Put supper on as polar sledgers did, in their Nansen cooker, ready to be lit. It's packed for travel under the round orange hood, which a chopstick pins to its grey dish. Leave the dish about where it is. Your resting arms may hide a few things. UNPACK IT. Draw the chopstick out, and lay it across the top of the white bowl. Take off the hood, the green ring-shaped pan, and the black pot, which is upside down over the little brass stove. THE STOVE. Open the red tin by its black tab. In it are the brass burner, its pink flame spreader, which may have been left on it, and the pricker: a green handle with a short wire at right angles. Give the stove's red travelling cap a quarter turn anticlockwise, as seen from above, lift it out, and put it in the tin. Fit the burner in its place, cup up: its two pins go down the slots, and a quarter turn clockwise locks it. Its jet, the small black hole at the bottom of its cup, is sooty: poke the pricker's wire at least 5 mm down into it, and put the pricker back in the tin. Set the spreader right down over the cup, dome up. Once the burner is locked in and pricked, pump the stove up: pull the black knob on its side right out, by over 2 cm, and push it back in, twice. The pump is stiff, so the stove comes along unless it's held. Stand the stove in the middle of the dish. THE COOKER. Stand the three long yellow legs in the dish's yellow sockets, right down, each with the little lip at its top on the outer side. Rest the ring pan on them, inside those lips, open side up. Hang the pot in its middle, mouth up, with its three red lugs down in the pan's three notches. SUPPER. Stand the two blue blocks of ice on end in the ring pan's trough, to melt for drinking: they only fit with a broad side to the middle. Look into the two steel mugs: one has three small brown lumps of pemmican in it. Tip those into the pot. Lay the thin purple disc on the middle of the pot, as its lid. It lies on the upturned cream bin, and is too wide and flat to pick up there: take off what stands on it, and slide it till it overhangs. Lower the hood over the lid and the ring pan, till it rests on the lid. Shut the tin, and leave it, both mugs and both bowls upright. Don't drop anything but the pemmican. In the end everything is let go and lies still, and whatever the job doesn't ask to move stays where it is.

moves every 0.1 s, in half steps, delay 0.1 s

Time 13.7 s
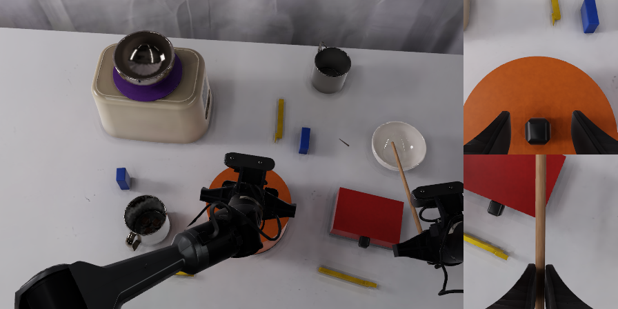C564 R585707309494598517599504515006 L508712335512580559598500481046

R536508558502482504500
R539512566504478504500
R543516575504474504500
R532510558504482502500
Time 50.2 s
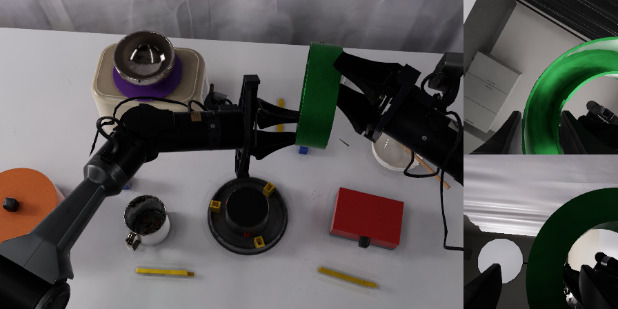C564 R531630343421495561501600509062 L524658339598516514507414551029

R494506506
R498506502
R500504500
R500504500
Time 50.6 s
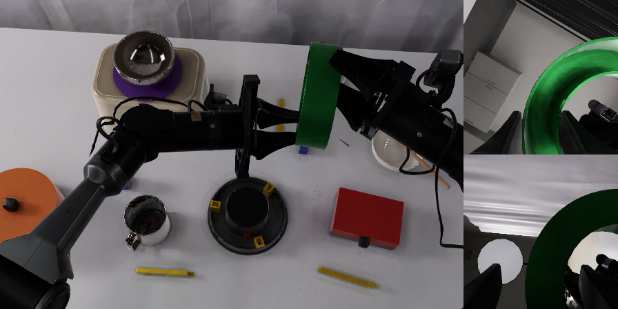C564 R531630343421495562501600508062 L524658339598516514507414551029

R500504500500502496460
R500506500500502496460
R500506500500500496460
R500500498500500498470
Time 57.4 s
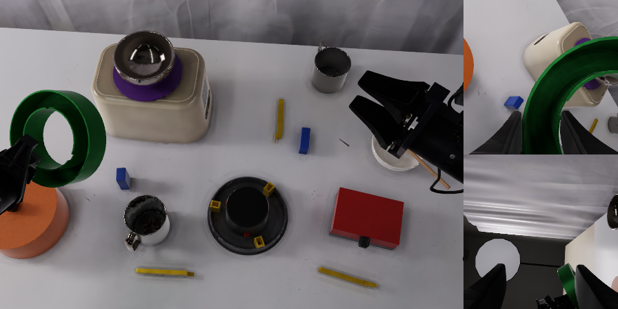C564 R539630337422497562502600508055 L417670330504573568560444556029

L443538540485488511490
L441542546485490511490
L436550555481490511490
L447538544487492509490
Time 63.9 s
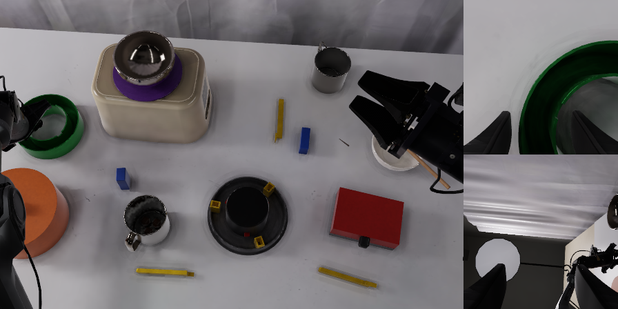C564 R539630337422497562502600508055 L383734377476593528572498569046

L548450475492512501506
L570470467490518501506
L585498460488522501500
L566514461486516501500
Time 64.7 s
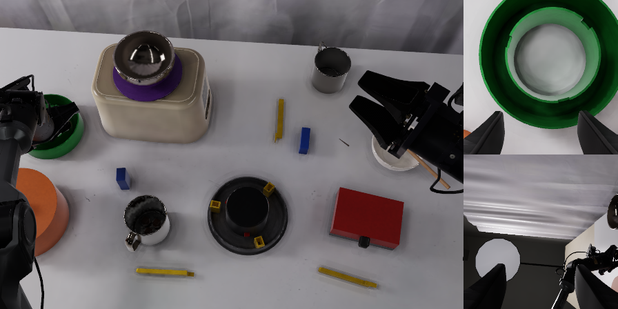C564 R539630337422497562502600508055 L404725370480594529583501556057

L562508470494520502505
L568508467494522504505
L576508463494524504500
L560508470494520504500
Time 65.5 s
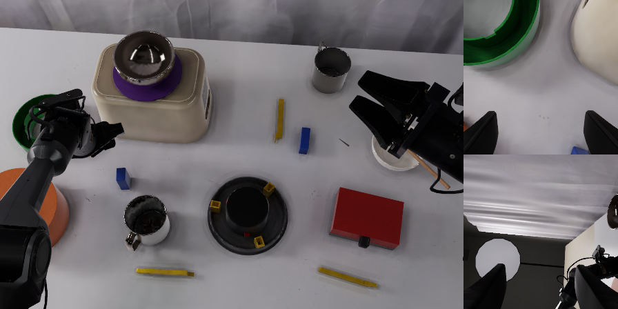C564 R539630337422497562502600508055 L427723362485593533594502534067

L560508470498520504505
L566508467498522502505
L572506463498526502500
L558508470498522502500
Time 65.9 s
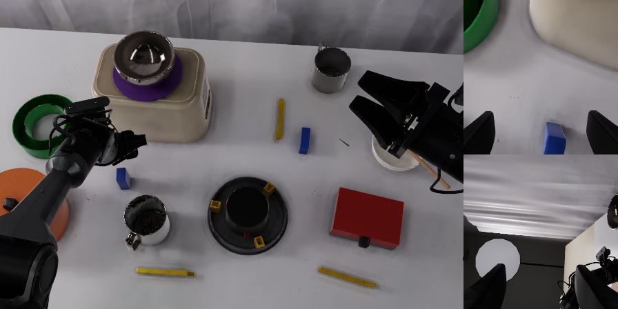C564 R539630337422497562502600508055 L439723359489593536597503523071

L558508470498522504506
L564508468498524504506
L576508463500528504500
L558508470498522504500
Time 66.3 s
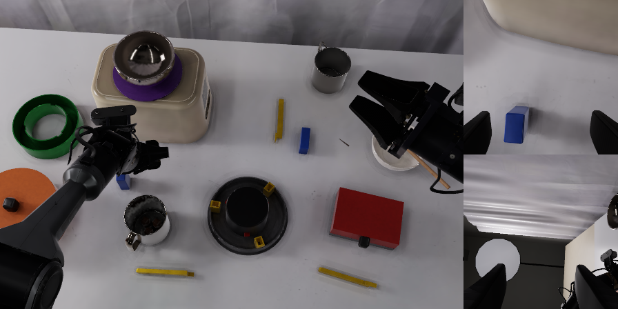C564 R539630337422497562502600508055 L450722355494592539600503509077

L556508470500522502505
L562506468500524502505
L574506465502526502500
L558508470500522504500
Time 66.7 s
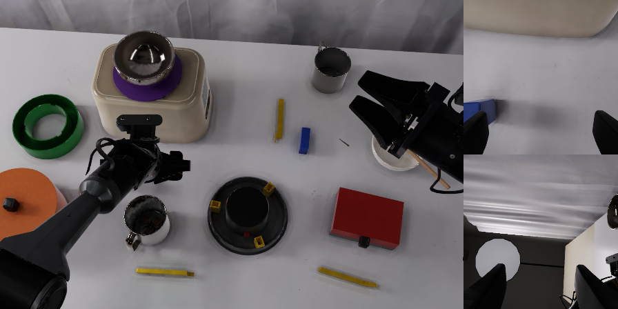C564 R539630337422497562502600508055 L462721351500591542600502496081

L556508470500522502505
L560508468500522502505
L572506465502526502500
L556508472502522502500
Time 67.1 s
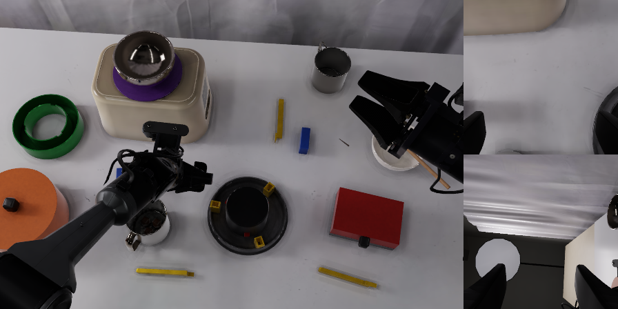C564 R539630337422497562502600508055 L474720347506589544599501483086

L556508472502520502506
L560506470502522502506
L572506465502526502500
L556506474502520502500
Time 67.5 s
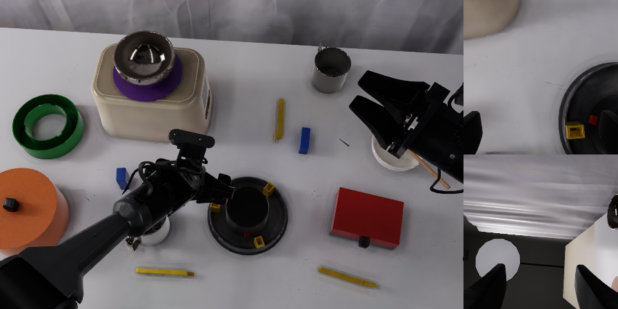C564 R539630337422497562502600508055 L485720343513588546596501471091

L558506476504520500505
L560508476504520500505
L564510476502520500500
L557512478502518502500
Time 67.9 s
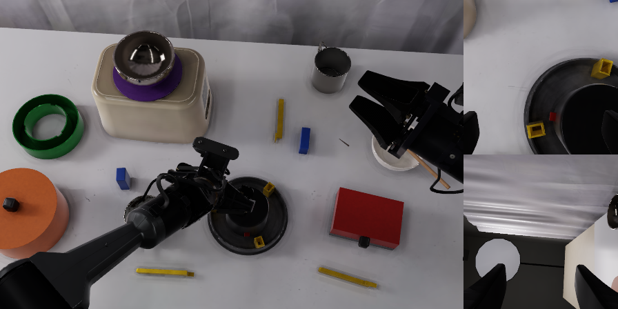C564 R539630337422497562502600508055 L496718339521586547592499460095

L535514486500512502500
L527518488500510504500
L523522488500508504500
L523522488500508504500
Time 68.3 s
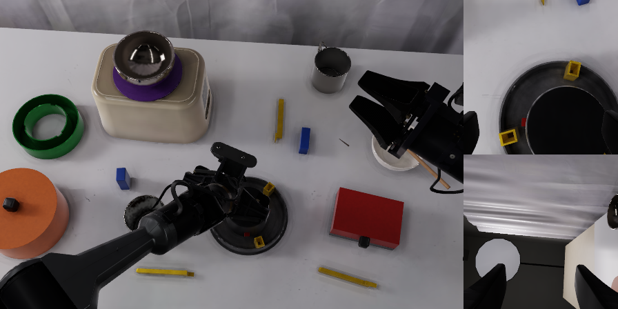C564 R539630337422497562502600508055 L502718337525584547589499454096

L519522491498506502500
L516520493498506502500
L516520493498506504500
L515520491498506504500
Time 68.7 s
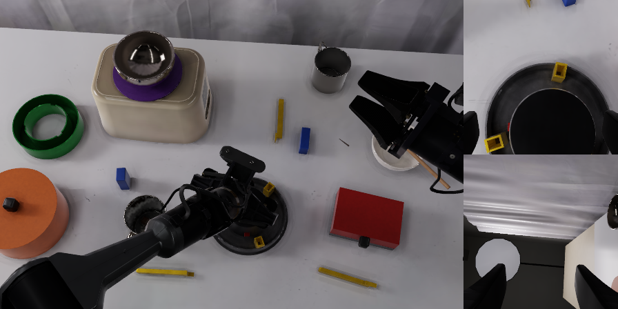C564 R539630337422497562502600508055 L506719336528584547588498452096

L515522491498506504500
L510520493498506504500
L504520496
L500518496
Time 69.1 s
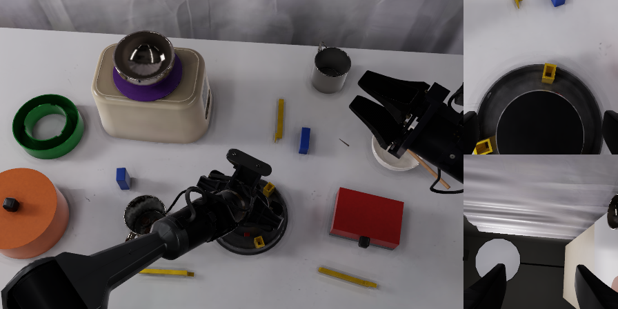C564 R539630337422497562502600508055 L508719335529583547586498450096

L498518496
L498518496
L498518496
L498518498
L496514498
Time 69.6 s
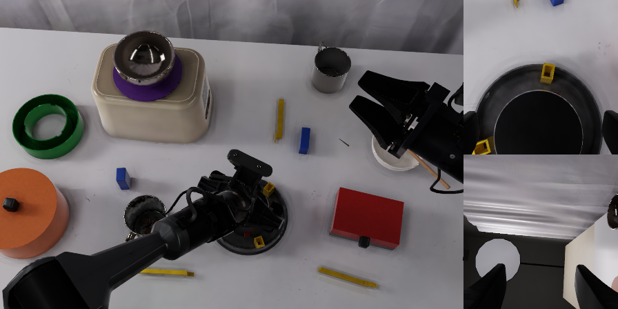C564 R539630337422497562502600508055 L508720335529584547586498449096

L496512498
L496510498
L496510498
L496510498
L496512498
L496510498
L496510498
L498510498
L496510498
L496510498
L498508498
L498508498
L496508498
L496508498
L496508498
L496508498
L496508498
L496508498
L498506498
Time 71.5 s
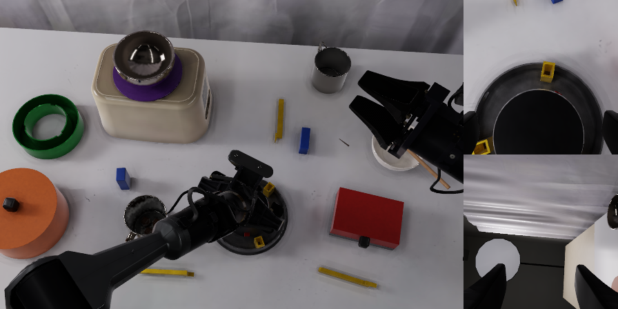C564 R539630337422497562502600508055 L508720335529584546586499449096

L498506498
L498504498
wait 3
L496524494
L493540488
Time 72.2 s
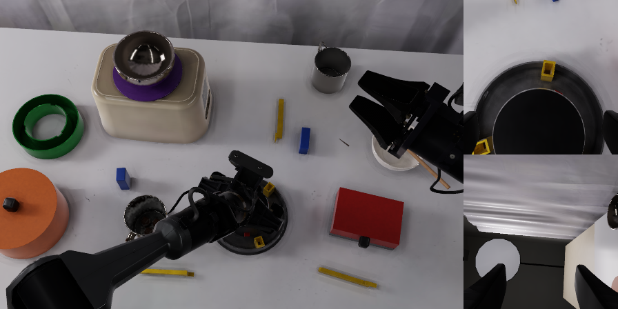C564 R539630337422497562502600508055 L508721335528584546586499449096

L493540488
L497538492
L502532498
L504530500
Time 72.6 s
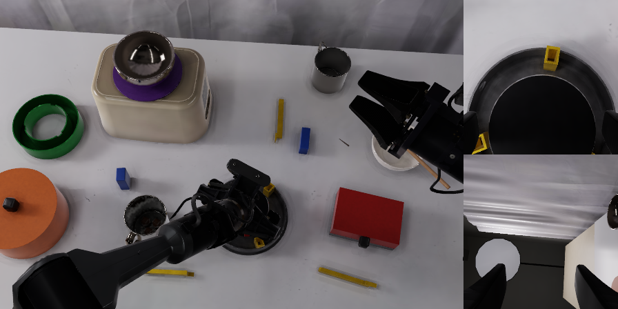C564 R539630337422497562502600508055 L507728334527585546586501449096

L504526498
L504516498
L502508498
L502504498
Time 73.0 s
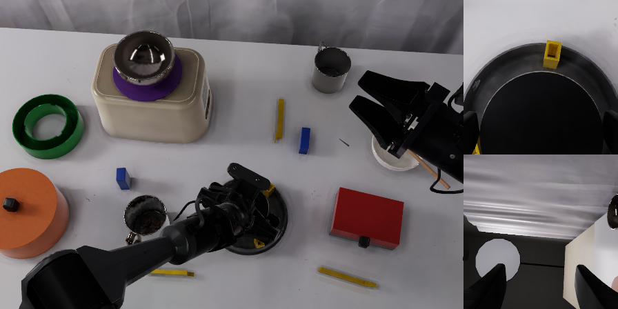C564 R539630337422497562502600508055 L507731334527584546586501449096

hold
L500502498500498498460
L500502498500498498460
L500504498500500498460
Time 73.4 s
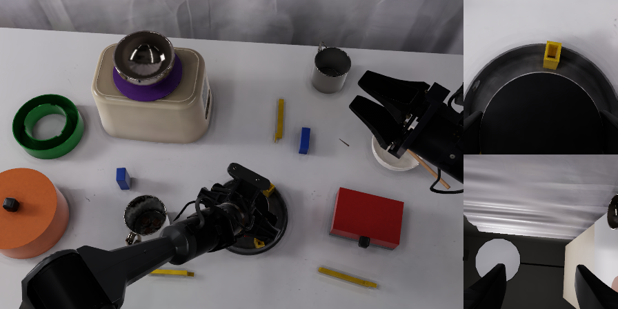C564 R539630337422497562502600508055 L507731334527584546586500449086

L500504498500500498460
L500504498500500498460
L500488498
L500474498
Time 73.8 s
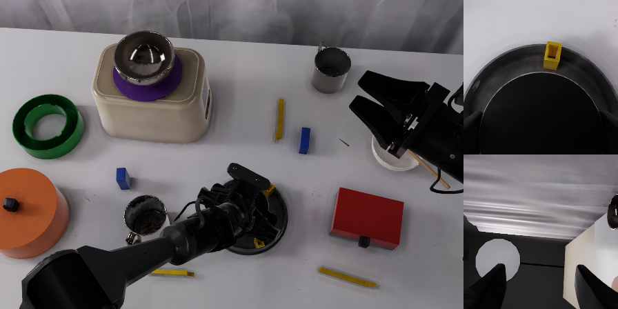C564 R539630337422497562502600508055 L507731334527584547586500449086

L500476498
L500478500
L500480502
L500482502
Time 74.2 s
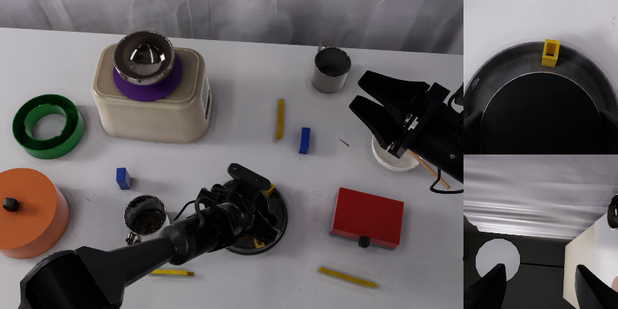C564 R539630337422497562502600508055 L507730333527585545586500448086

L500482502
L500482502
L500482502
L500482502
L500486502
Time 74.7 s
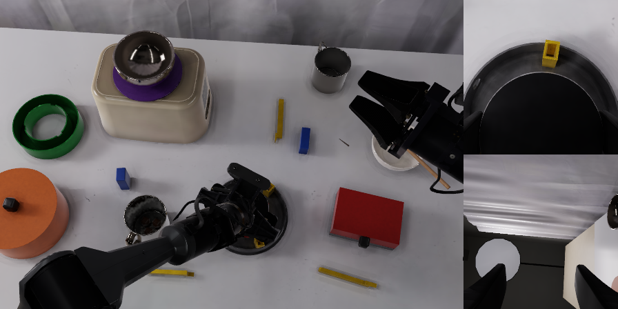C564 R539630337422497562502600508055 L507729333527585546586500449086

L502490502
L502492502
L502492502
L502494502
L502494502
L502494502
L502494502
L502494502
L502494502
L502494502
L502496502
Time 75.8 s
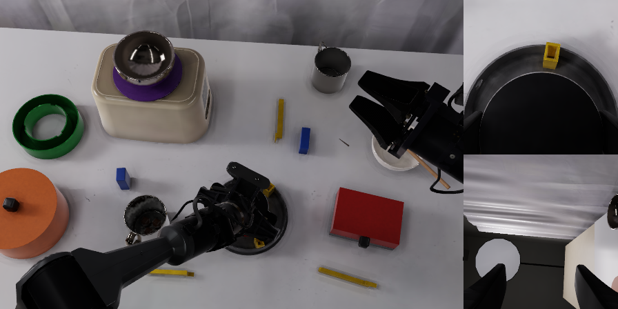C564 R539630337422497562502600508055 L507729333527584546586500449086

L502496500
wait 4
R518506477502506498500 L502470500
R537512455504514498500 L500442500
R544512445506516496500 L500430500
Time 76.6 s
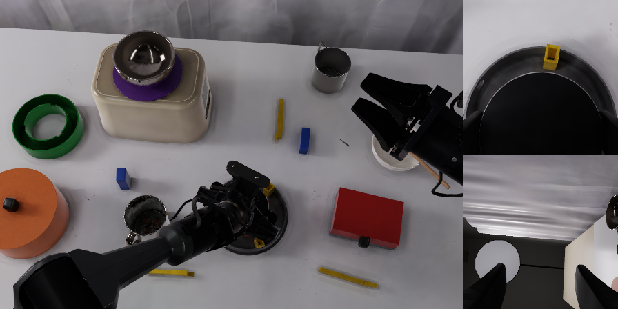C564 R543632334424497565503600508055 L507725333527584546586500449086

R546512439508518495494 L500422500
R548512437510522493494 L500420500498500498490
R544512441510520493500 L498428498
R527508462510520493500 L506428500493490488490
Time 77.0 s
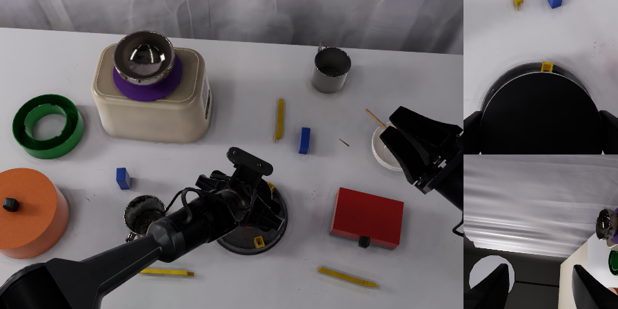C564 R551633324433496574507599511050 L508711333529584546586498449086

R515508481510518495500 L514426501486482477490
R508504493508514495500 L512448503489486481490
R508502501504508498500 L514454503486484475490
L516454505484482471490
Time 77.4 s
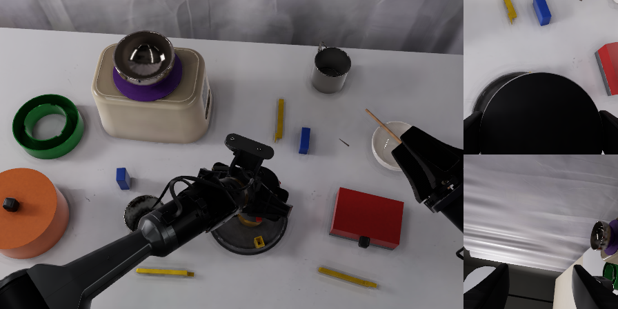C564 R553634321438495578510598514050 L511701333534583543589486456086

L522448504480478465490
L526438506477478461490
L528436506477478461490
L528436504475478460490
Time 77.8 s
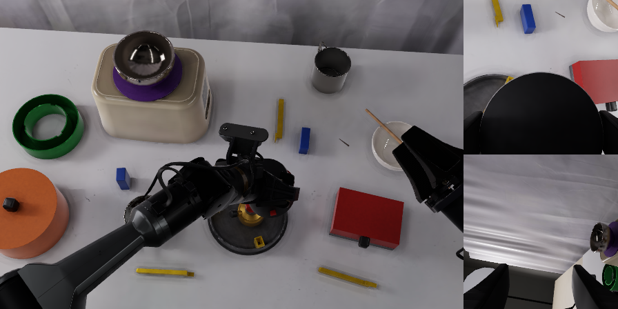C564 R553634321438495578510598515050 L515692333545580538588465469086

L528436504475480460490
L528436504473482460490
L528434506473484460490
L530432506471484458490
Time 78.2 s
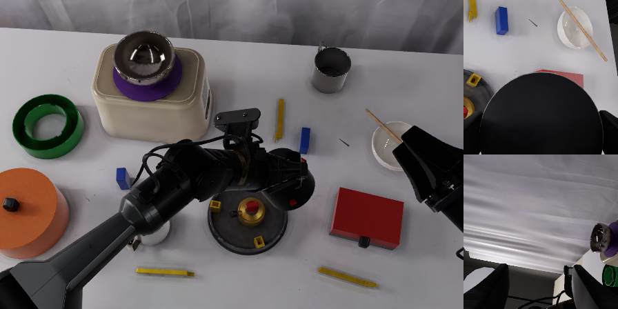C564 R553634321438495578511598515050 L520681333559574533581443484086

L530436506471486460490
L532438506469488460490
L533442508469490460490
L535442508467492460490
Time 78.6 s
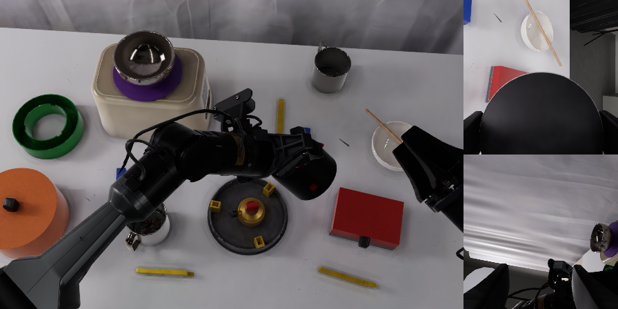C564 R553634321438495578511598515050 L525669333572564527566425499086

L535440508467494460490
L535438508467494460490
L533438508467498460490
L533436508467500460490
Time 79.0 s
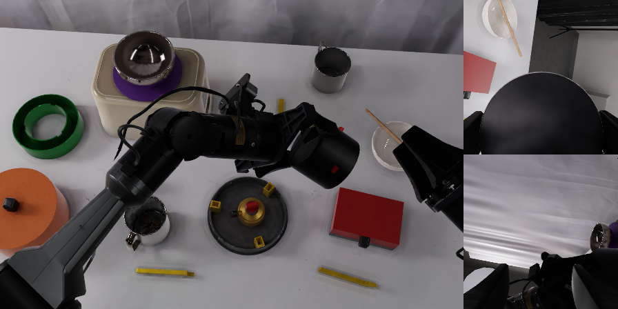C564 R553634321438495578511598515050 L531658334584550520548413514086

L533436508467502460490
L532440506469504462490
L522458506476502472490
L519466507478504475490
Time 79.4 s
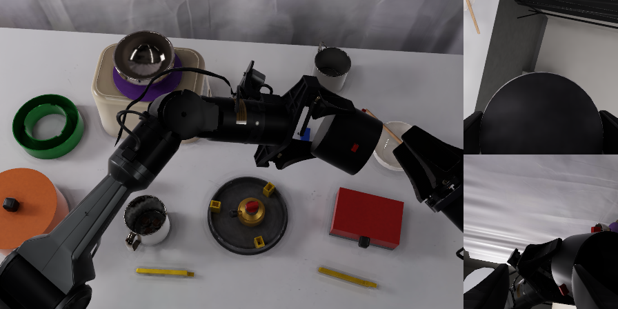C564 R553634321438495578511598515050 L536648334593534512530409527086

L517470507481504479490
L517472509483504481490
L515476507485502483490
L511482507487502485490
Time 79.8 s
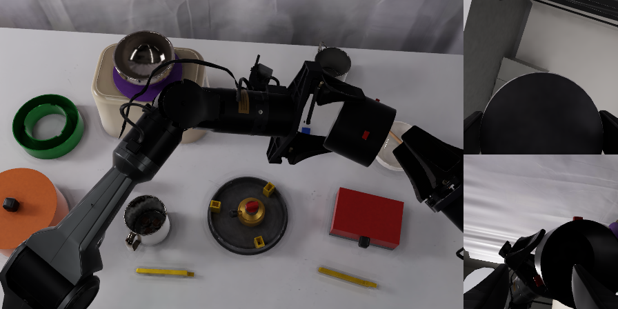C564 R553634321438495578511598515050 L538643334596526508522408533086

L507498508489502489490
L507510510491502491490
L507520512491502493490
L507526512491500493490
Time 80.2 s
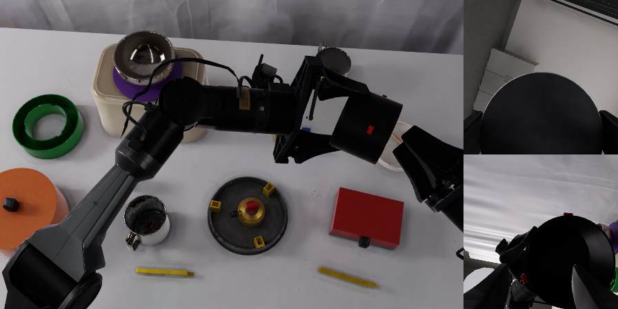C564 R553634321438495578511598515050 L540642333598520505517409537086

L505524514494500494490
L503518516496498496490
L501510516
L499508516
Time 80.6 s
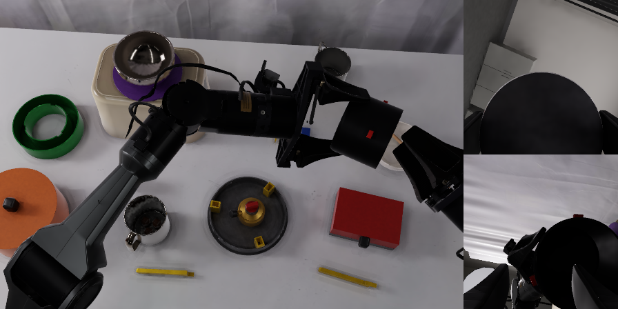C564 R553634321438495578511598515050 L540644333598519503516409538086

L499508516
L499508516
L499508516
L499508516
L499508514
L499508514
L501508514
